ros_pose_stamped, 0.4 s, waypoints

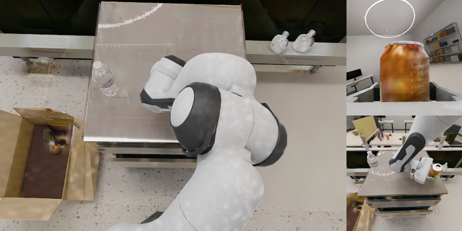R 432 -214 109, -50 -87 0, -83 48 -29, 66. Camera 146 -36 901, 31 0 -95, 1 -100 0
pose: {position: {x: 0.4322, y: -0.2139, z: 0.1086}, orientation: {x: 0.259, y: -0.657, z: 0.440, w: 0.555}}
gripper: {position: 0.0658}

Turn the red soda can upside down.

pose: {position: {x: 0.4345, y: -0.2153, z: 0.1360}, orientation: {x: 0.027, y: -0.698, z: 0.606, w: 0.380}}
gripper: {position: 0.0632}
